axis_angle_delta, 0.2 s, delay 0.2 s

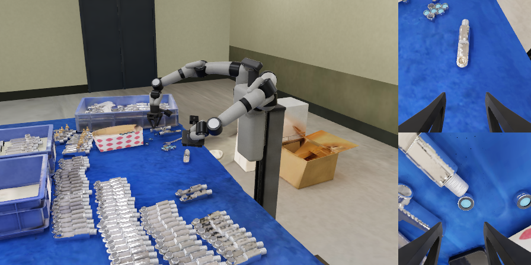R 452 -361 67, 1 -2 -100, 59 81 -1, 46. L 406 197 148, -13 -72 -68, -96 27 -11, 44. Camera 908 1703 787, -32 -88 -34, -94 34 0

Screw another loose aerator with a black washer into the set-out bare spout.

right position: 0.1 0.5 -2.7; rotation: 0.23 0.60 0.77 0.9; gripper: 4.6
left position: -0.5 -4.7 0.0; rotation: -0.92 0.32 0.24 28.4; gripper: 4.5
